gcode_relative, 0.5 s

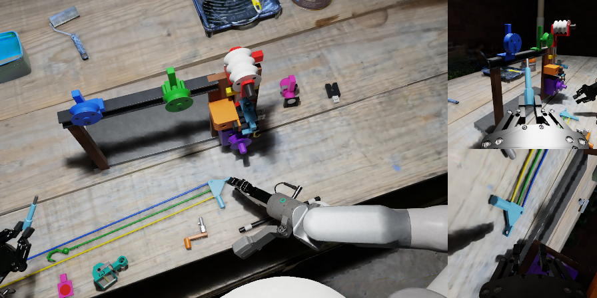R 408 -95 84, 68 42 -60, 40 47 79, 26. L 390 341 288, 60 -78 16, -79 -61 0, 12. Camera 119 34 1067, 37 -12 -92, -31 -95 0

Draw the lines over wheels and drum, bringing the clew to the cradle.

T1 G91 G1 X-9.8 Y12.1 Z-4.7 A-14.0 B5.9 C11.2 S26.9
T2 G91 G1 X0.3 Y0.1 Z0.6 A0.0 B0.0 C0.0 S0.0
